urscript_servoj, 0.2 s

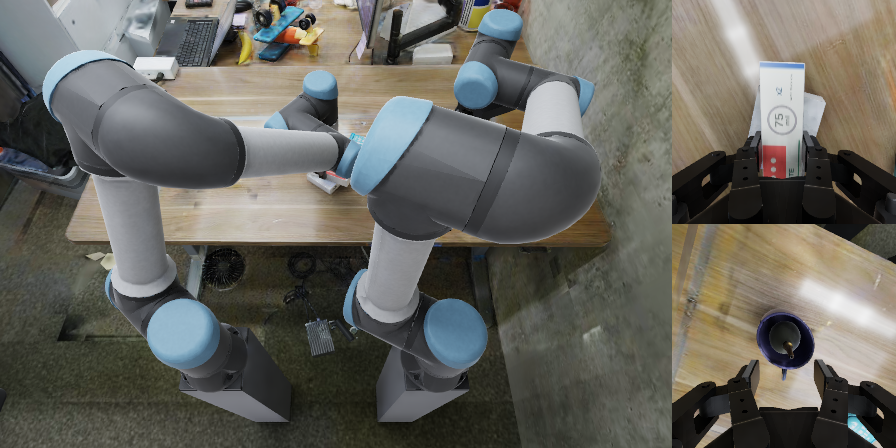R joints -206 -87 109 -112 -90 131, 495 -344 196, 0 0 -100, -39 92 0, 50. L joints -220 -70 110 -130 -90 -106, 503 2 61, 0 0 -100, 91 -42 0, 33. Camera -198 -48 918, 52 2 -86, 0 -100 -2
servoj([-3.6034, -1.5172, 1.9005, -1.9510, -1.5718, 2.2861]) # right
rq_move(105) # right
servoj([-3.8414, -1.2194, 1.9259, -2.2768, -1.5674, -1.8414]) # left
rq_move(156) # left

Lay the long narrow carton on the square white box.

rq_move(104) # right
servoj([-3.8415, -1.2226, 1.9240, -2.2717, -1.5674, -1.8414]) # left
rq_move(99) # left
